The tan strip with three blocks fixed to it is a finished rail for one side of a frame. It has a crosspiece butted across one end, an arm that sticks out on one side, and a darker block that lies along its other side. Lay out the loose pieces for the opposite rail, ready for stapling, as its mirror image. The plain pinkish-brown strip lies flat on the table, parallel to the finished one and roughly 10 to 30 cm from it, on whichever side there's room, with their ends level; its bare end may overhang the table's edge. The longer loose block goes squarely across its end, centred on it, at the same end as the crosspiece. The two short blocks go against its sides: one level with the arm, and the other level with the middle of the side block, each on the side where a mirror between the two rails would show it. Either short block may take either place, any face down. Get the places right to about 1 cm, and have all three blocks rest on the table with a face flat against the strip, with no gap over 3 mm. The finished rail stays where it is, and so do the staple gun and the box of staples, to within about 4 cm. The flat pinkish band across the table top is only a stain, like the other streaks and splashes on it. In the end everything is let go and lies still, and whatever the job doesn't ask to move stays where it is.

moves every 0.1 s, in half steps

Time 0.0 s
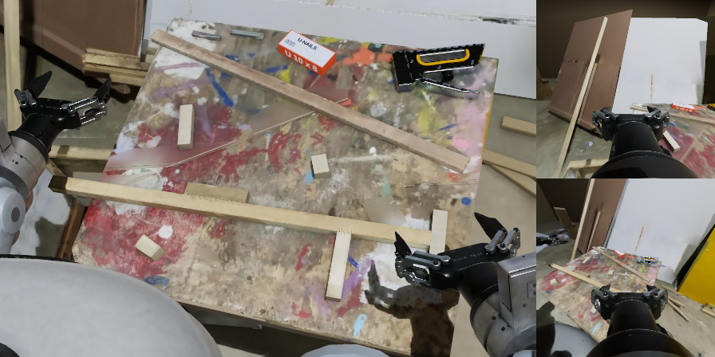C561 R533674326482558579598502521104e517633182 L403675399519528594598503479104e377668239

R488508522495494495460
R475514546491490492460
R463512562492486490462e601524554
R461514564492484490481e651482560
R463516556491484492492
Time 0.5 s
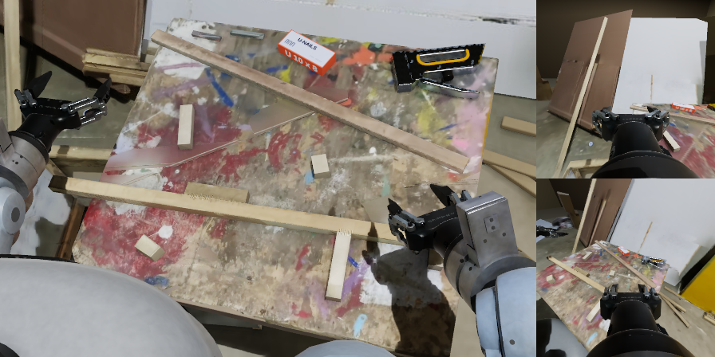C561 R526678338479565573595497530058e540633194 L403675399519528594598503479104e377668239

R466522550490484490500
R465524554488482489500e670418621
R465524554488482489500e644422640
R468524557490482490500
R468522559489482492500
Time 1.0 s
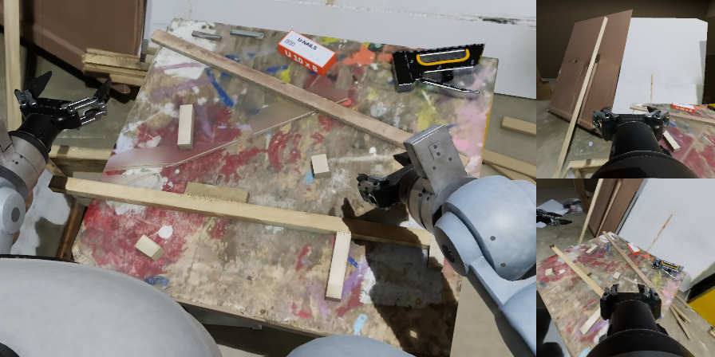C561 R516683352474574562589494545056e575617224 L403675399519528594598503479104e377668239

R472520562490484490500e561446646
R476518562492484490500e544448641
R475518564492484490500
R477516567492484490500
R474516570491482492500
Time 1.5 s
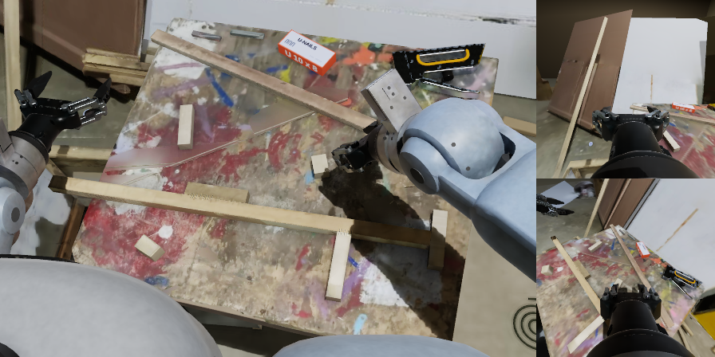C561 R508688366470581551581493558056e583607257 L403675399519528594598503479104e377668239

R473516574491480492500e495460631
R473516574492480490500e485460628
R475514575493482493500
R476516571493484495500
R479520567491484494500e465478597
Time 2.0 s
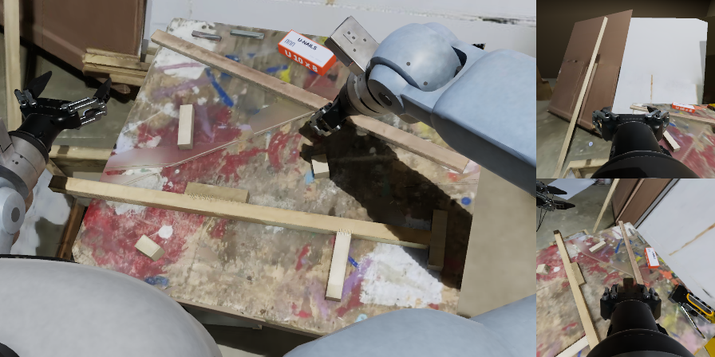C561 R498693382466586538569495572056e578601285 L403675399519528594598503479104e377668239

R477518567493482495500
R480518570495484495500
R482520560493486495500
R492512541496492497500e467474557
R495514534498494498500e470470547
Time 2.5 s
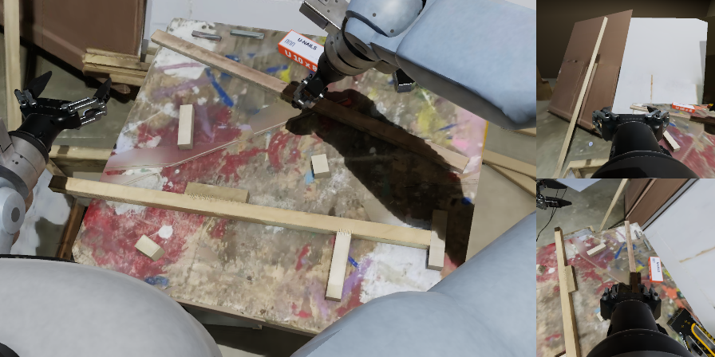C561 R492697395463588529559498581056e569598304 L403675399519528594598503479104e377668239

R496520530497492495500
R491518527496492497500
R497516524
R498514520498496500500e478482528
R495512513e478476528
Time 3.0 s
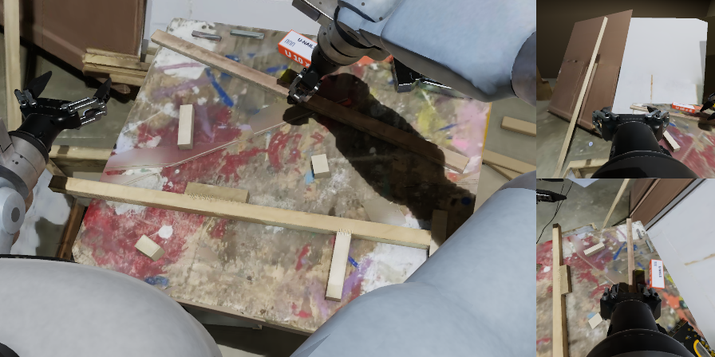C561 R489701400462589525554500584056e562595312 L403675399519528594598503479104e377668239

R503506515
R500506512500498498500
R494506509
R496508509498496500500e482484521
R498508508e480480520
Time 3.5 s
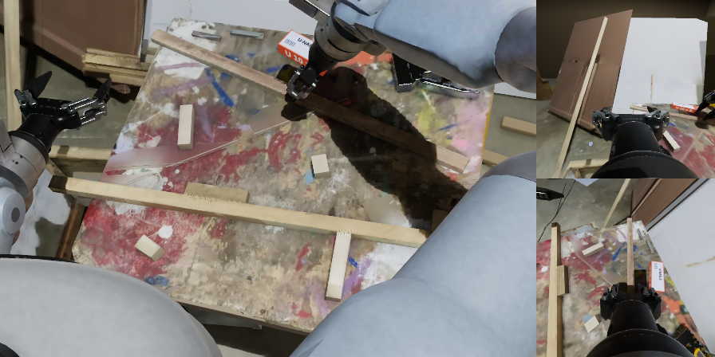C561 R488703403462590523552500585056e558593316 L403675399519528594598503479104e377668239

R504502509
R503500505
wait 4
R498504500
R496508501
R496512501
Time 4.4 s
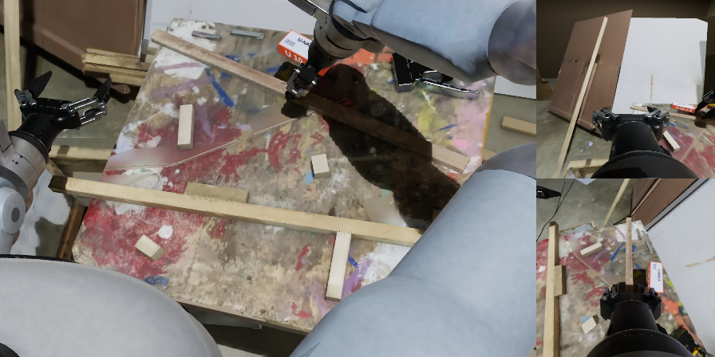C561 R488704404462590523552500585056e557592318 L403675399519528594598503479104e377668239

R498516502
R498516502e486490511
R498514502e485488513
R501510504
R501510506
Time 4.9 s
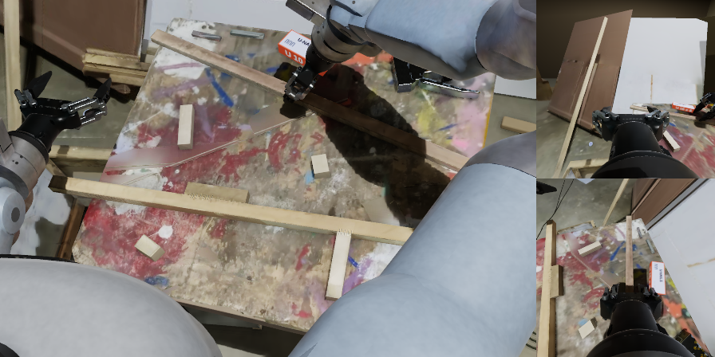C561 R487706405462590523552500585056e554591320 L403675399519528594598503479104e377668239

R500510502
R498514500
R498514502e488496510
R496514501e486494511
R501512504
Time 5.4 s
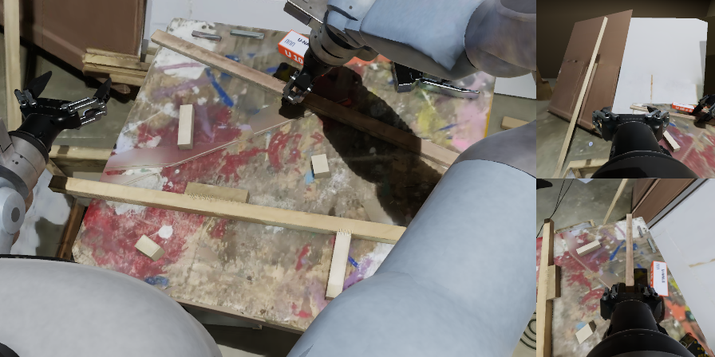C561 R486709405462590523552500585056e552591322 L403675399519528594598503479104e377668239

R501508504
R500506500
R500504498
R500504498
R500504498
R500504498
hold
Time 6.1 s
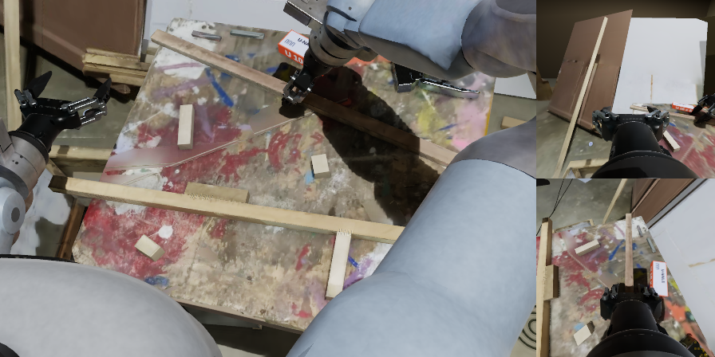C561 R486710406462590523552500585056e551592322 L403675399519528594598503479104e377668239

hold
hold
R500500500500498500460
R500500500500498500460
R500500500500500498460
R500500500500500498474
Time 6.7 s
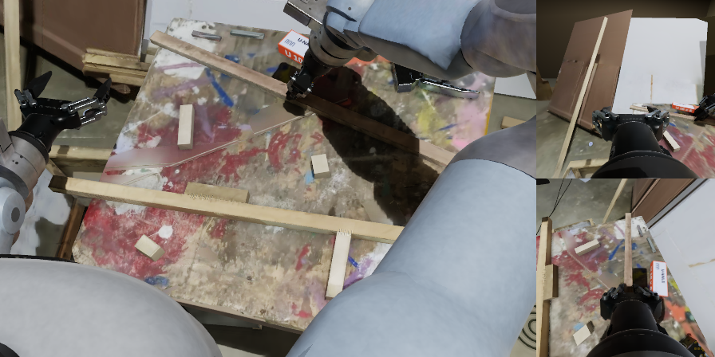C561 R486710406463590523552500585025e551591322 L403675399519528594598503479104e377668239

R500500498500500500476
R500500498500500500476
R500500498500500500476
R500482500
R500464500
R493440503502498500490
R488426500502494500490
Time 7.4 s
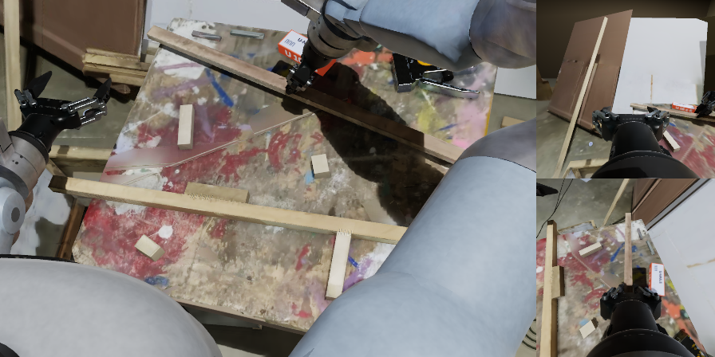C561 R486705405463590522551500586025e553588322 L403675399519528594598503479104e377668239

R460440494500480502490
R441462488500468500490
R434492485502464500490
R439506488502466500490
R469508494500480500490
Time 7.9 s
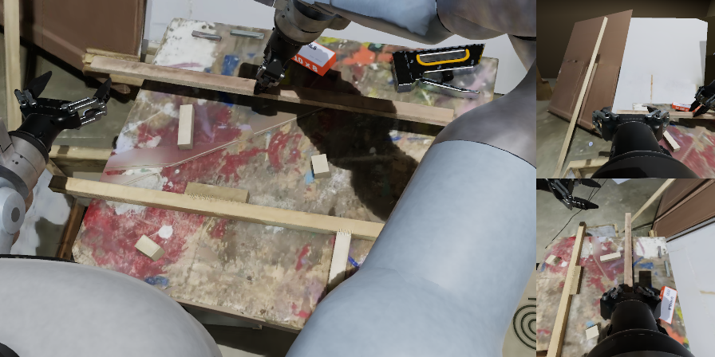C561 R471698400457590511525500597025e546584326 L403675399519528594598503479104e377668239

R486522499500492500490
R497534504502496498490
R492538498500496500490
R496522501
R501518504
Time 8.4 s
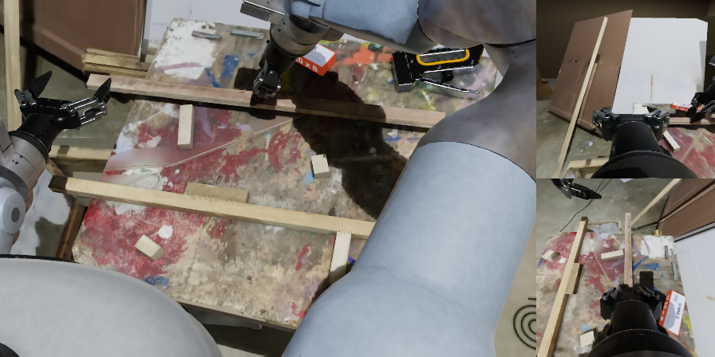C561 R469704400457590509521500598025e542588328 L403675399519528594598503479104e377668239

R499518504
R500518502
R501514504
R501510504
R499510504
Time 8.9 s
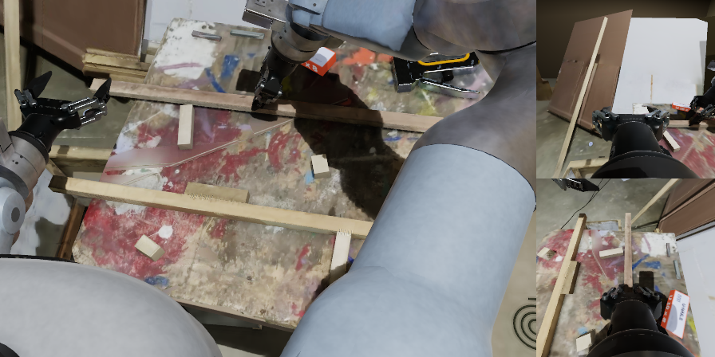C561 R469708400457590509521500598025e541590329 L403675399519528594598503479104e377668239

R499512504
R499512504
R502506502
hold
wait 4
R500498502500498500518
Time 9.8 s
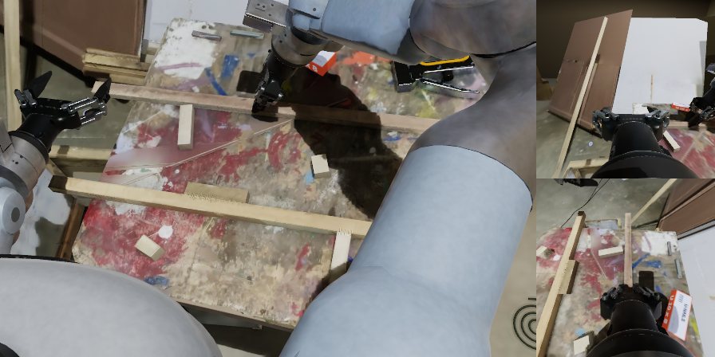C561 R469710400457590509521500598025e541591329 L403675399519528594598503479104e377668239

R500498502500498500518
R502500502500500500515
R500500500500500500505
hold
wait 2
R500482500
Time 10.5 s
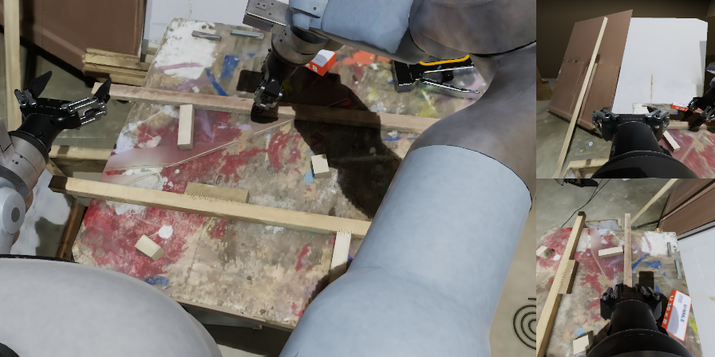C561 R469709400457590509521500598041e541590329 L403675399519528594598503479104e377668239

R500464500
R498436498500502500514
R493418493500502500514
R475436471502504502509
R463466448502506502500e537488477
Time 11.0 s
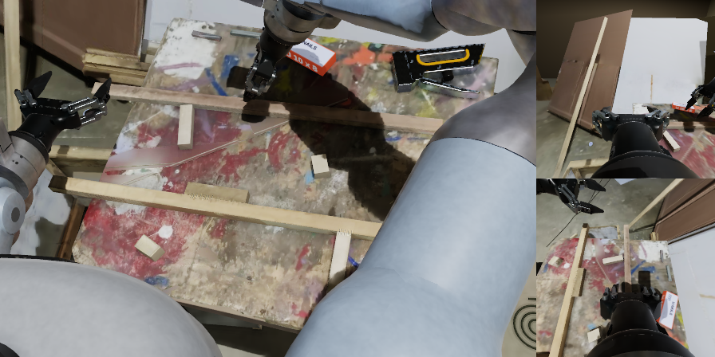C561 R468695398458590512525499597054e546582326 L403675399519528594598503479104e377668239

R459486429498506500500e531498479
R454492432498506502500
R455498430498506502500
R459502429498508502500
R469502449
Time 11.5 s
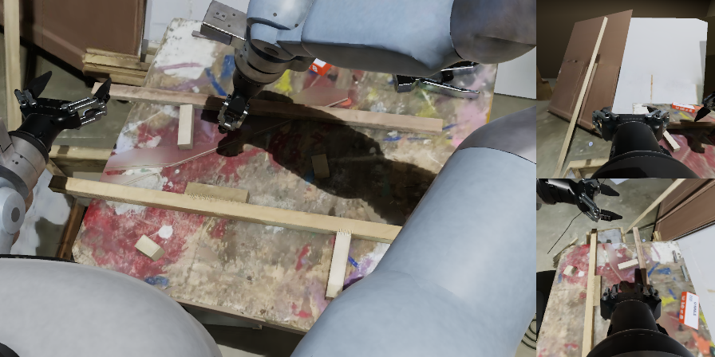C561 R459695382459590514532500595054e552583322 L403675399519528594598503479104e377668239

R469502449500504502500e496482501
R468502445500508500500e495478503
R459504427498504498500
R471502450
R470502447500504502500
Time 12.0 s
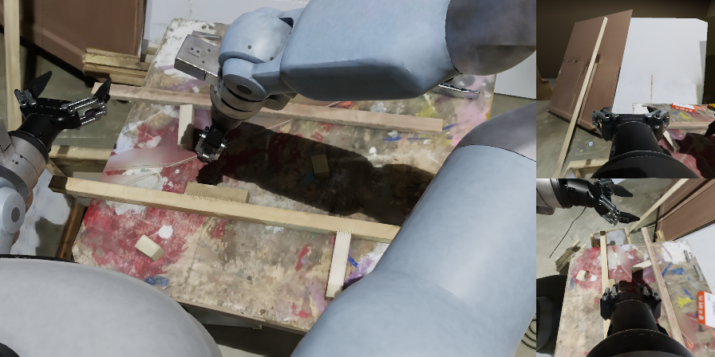C561 R452695371461590517538499593054e551581323 L403675399519528594598503479104e377668239

R466502444500510502500e488488508
R458504424498508502500e479482514
R475502452
R473504450498502500500
R468504445500508502500e477494514
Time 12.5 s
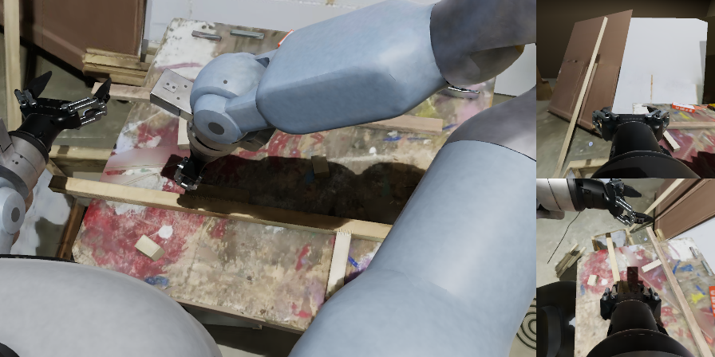C561 R446696360462590520544498590054e549580324 L403675399519528594598503479104e377668239

R456504424498506502500e468492520
R475502448
R473502452500504502500
R468506445500510502500e470508519
R459506427498506502500e461508523
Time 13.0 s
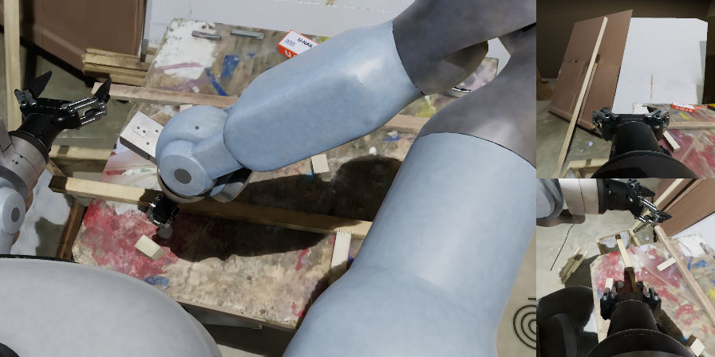C561 R436697345463590523551499586054e542581329 L403675399519528594598503479104e377668239

R475504450
R479512459498502500500
R480514466498506500500
R480514466
R483512472500502502500
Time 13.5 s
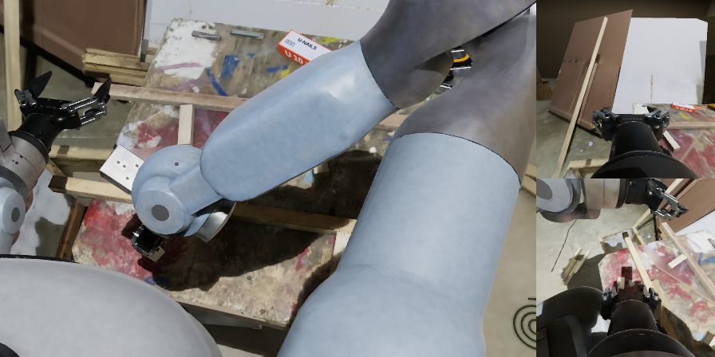C561 R432700337464590524554499584054e536585332 L403675399519528594598503479104e377668239

R488510477
R490508478
R493508484498502500500
R493508484
R492504486
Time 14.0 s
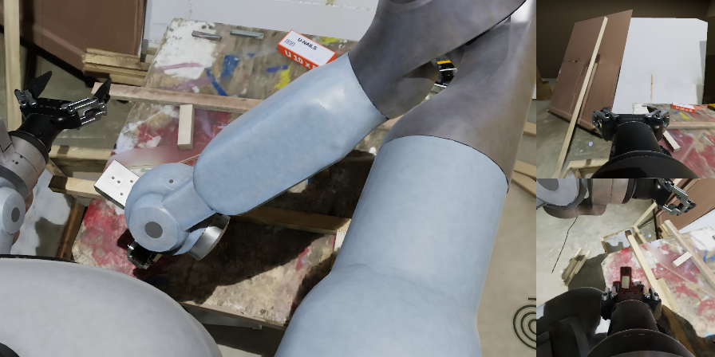C561 R430702333464590524555499583054e534589333 L403675399519528594598503479104e377668239

R492504488
R491504486500502502500e503526496
R494502491e507524495
R497500493
hold
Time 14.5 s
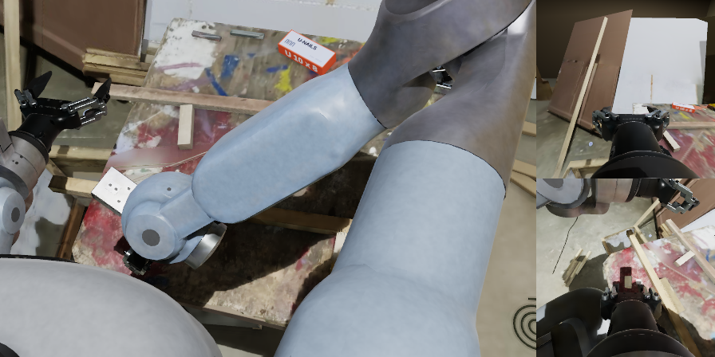C561 R429703332464590525556500583054e534592332 L403675399519528594598503479104e377668239

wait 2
R498504500
R496510501
R495512503
R495512503
R498508502500502500500e500518498
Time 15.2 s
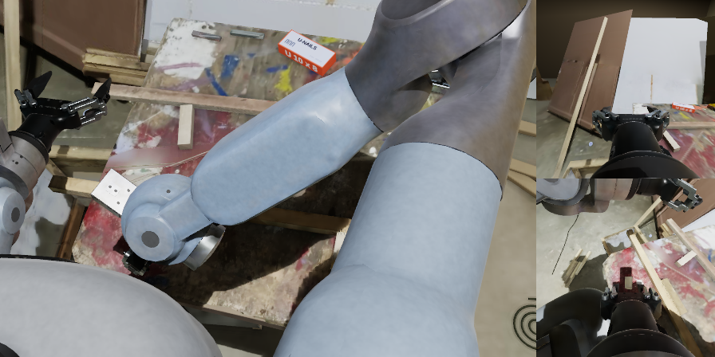C561 R428704332464590525556500583054e533594333 L403675399519528594598503479104e377668239

R498510502e503522496
R495510503
R497512506
R495512505500502500500
R494510501
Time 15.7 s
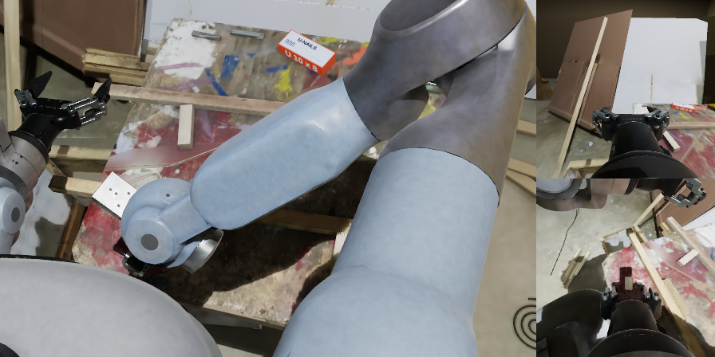C561 R427707332464590525557500582054e533598332 L403675399519528594598503479104e377668239

R496510501
R495512503500502500500e499522496
R495514503e499526496
R495512503
R497508506
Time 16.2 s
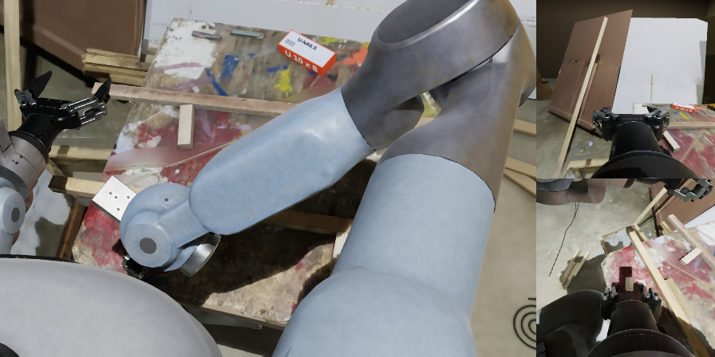C561 R426710333464590525558500581054e532601332 L403675399519528594598503479104e377668239

R497504504
R498502502
hold
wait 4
R500500500500502500460
R500500500500502500460
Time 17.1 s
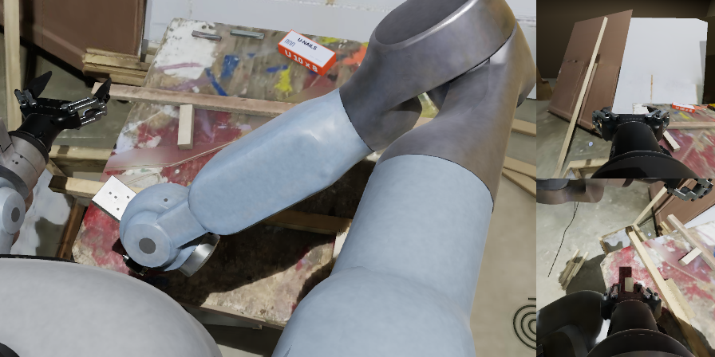C561 R426710333464590526559500581034e532602332 L403675399519528594598503479104e377668239

R498500500500500500460
R500500500500500500476
R500500500500500500477
R502500500500502500477
R502500500500502500477
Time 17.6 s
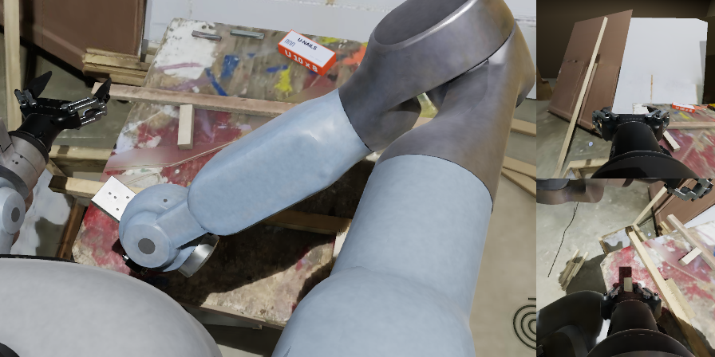C561 R426710333464590526559500581024e532602332 L403675399519528594598503479104e377668239

R500482500
R500466500
R502438509500502500490
R508422512500506498490
R517440538498520498490
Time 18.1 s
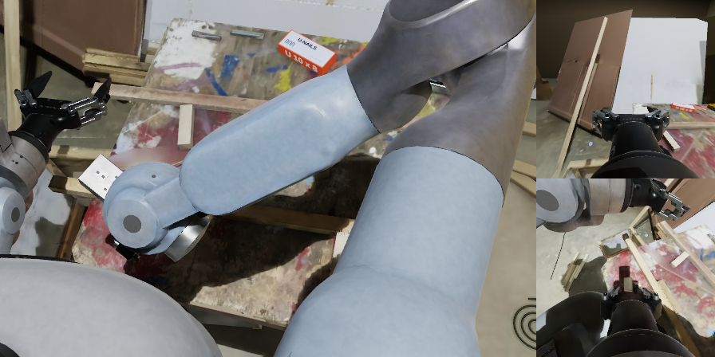C561 R427698335467591526563501578024e534596332 L403675399519528594598503479104e377668239

R528472552496532497490e520496492
R538492568497536495490e518510491
R536498564494536497490
R538500568498538498490
R538500567498538498490
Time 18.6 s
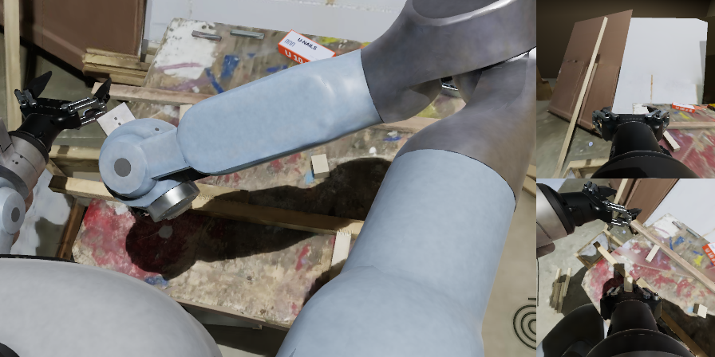C561 R436696350479593531584501554024e537596330 L403675399519528594598503479104e377668239

R539500563498538498490
R540500567500540498490
R538502565500538498490e503524494
R538500565502538498490e501524496
R539502563502538498490
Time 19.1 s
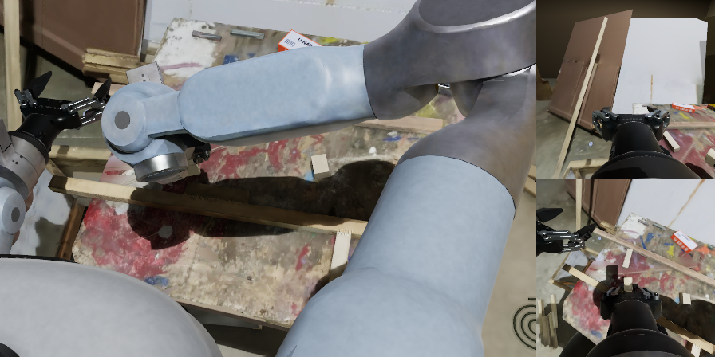C561 R446696366492593537598499522024e538600330 L403675399519528594598503479104e377668239

R539502563502538498490
R537500562504538501490
R537500562506538501490
R537506560506536499490
R532510555506530499490
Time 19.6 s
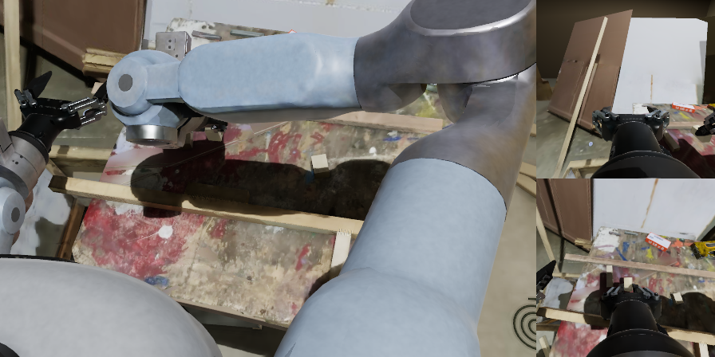C561 R455696382505591542599499489024e536602330 L403675399519528594598503479104e377668239

R526510542504522501490e486492508
R519518528502512500490e491490506
R516520523
R513524517500504498490
R510520512
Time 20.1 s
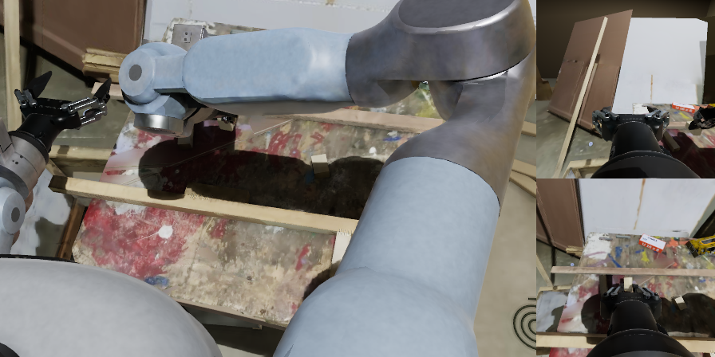C561 R459700388508590542598500480024e534602331 L403675399519528594598503479104e377668239

R506518509
R507514507
R507512505500502498490e493492505
R505512505e493490505
R506508509
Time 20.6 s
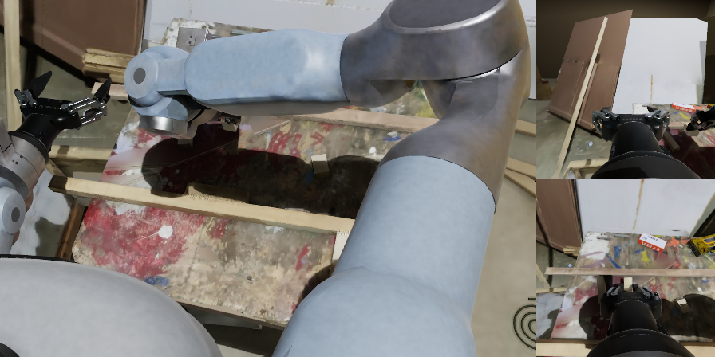C561 R460704390509590542598500479024e533602331 L403675399519528594598503479104e377668239

R507508507
R505506505
R502506500
R502504498
hold
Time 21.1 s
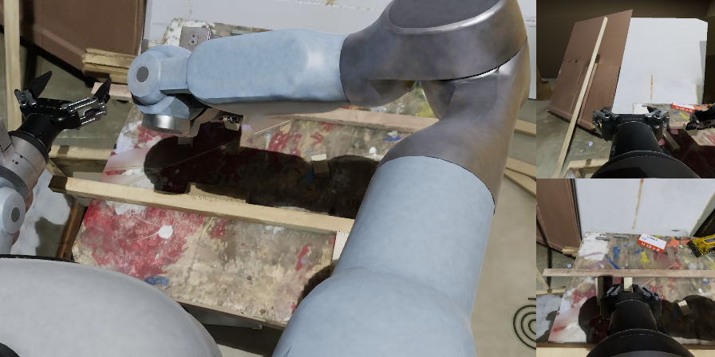C561 R461705391510590542598500479024e532602331 L403675399519528594598503479104e377668239

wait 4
R502504500
R502510502
R503512505502498500490
R503512505
R506510501
R507508503498498500490
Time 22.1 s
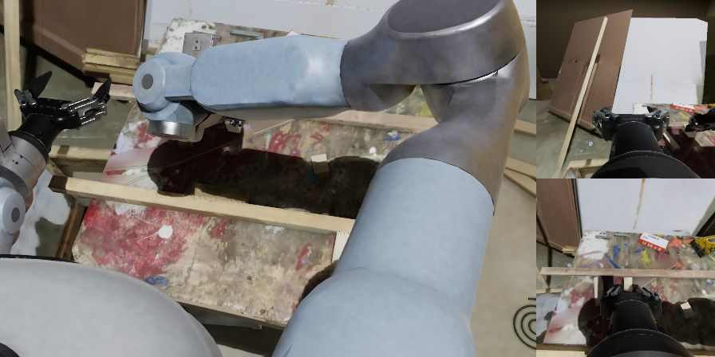C561 R461707391509590543598500481024e532603331 L403675399519528594598503479104e377668239

R507510505
R509510508500498500490
R507512505
R507508503
R507504507
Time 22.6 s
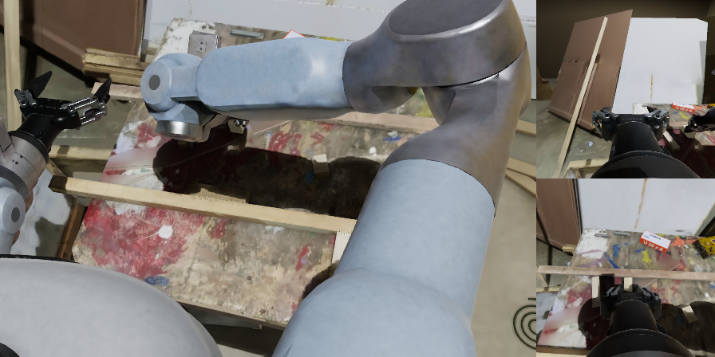C561 R462710392508590543598500482024e533604331 L403675399519528594598503479104e377668239

R506502511
R506502511
R503500507
hold
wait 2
R500500500500500500518 L485500501
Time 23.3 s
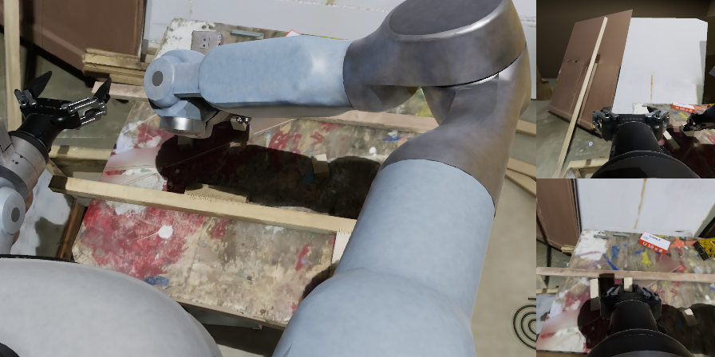C561 R463710394508590543598500482025e533604331 L402675399519528594598502479104e376667239

R498500500500500500518 L471500502
R498486500500500500515 L446500504e442484503
R500472500500500500505 L434502503e431480501
R498454502502498502514 L424504503
R500446502500500500513 L426506504
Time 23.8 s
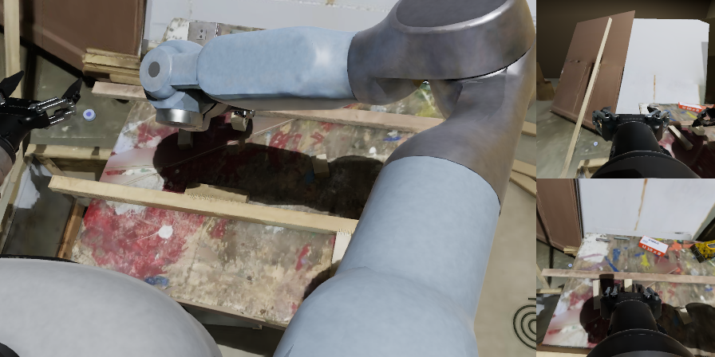C561 R463704394508590543598500482048e534601331 L389675400520528594598502479104e366665239

R498454500500500500509 L436504504
R470468488502492502500e500498500 L467504502
R449482470500486500500e489506504 L492502500
R449490470498486500500 Le486494499
R445498469500486500500 Le486494499
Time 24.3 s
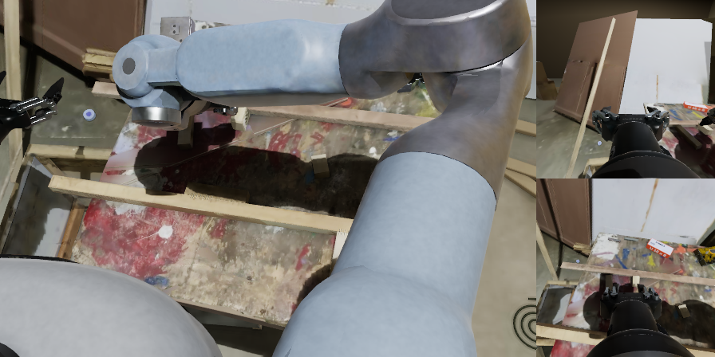C561 R454698390505590544600500490053e532600332 L383675400519528594598502479104e362663239

R447502469500488500500
R445506467498486500500
R471504480500492500500
R478510486
R479516484500496500500
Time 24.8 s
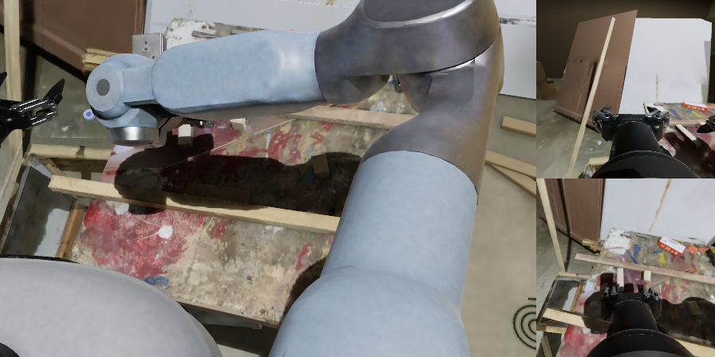C561 R444699384501590544600500498053e527601334 L383675400519528594598503479104e362663239

R479516484
R486512489
R485510491500498500500
R491510494 Le488494500
R493508495500498500500 Le488494500
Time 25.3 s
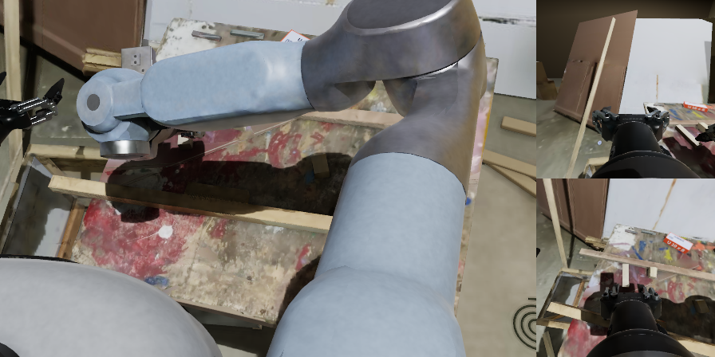C561 R440702382500590544600500500053e524603334 L383675400519528594598502479104e361662239

R491506494
R491506494
R491508494500498498500
R496506497
R500504498
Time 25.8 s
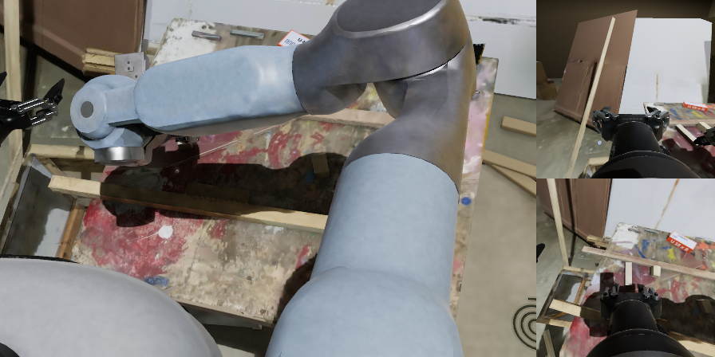C561 R438703381500590544600500501053e522604334 L383675400519528594598503479104e360662239

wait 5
R500504502
R501508504
R499512506
R499512506
R497506504
